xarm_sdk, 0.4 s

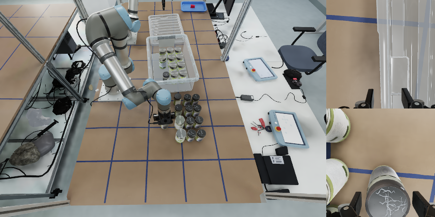R 424 -717 90, 0 0 -100, -100 -10 0, 74. L 432 801 97, 0 -1 -100, 9 -100 1, 44. Camera 427 -1133 997, -1 50 -87, 100 -1 -2
right.set_servo_cartesian([423.7, -716.6, 90.5, 179.9, 0.3, -84.4])
right.set_gripper_position(718)
left.set_servo_cartesian([432.5, 800.8, 97.0, 179.6, 0.2, 5.4])
left.set_gripper_position(422)

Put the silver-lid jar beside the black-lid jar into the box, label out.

right.set_servo_cartesian([456.7, -716.8, 150.8, 179.9, 0.1, -100.4])
right.set_gripper_position(775)
left.set_servo_cartesian([432.5, 800.8, 96.9, 179.6, 0.2, 5.4])
left.set_gripper_position(428)
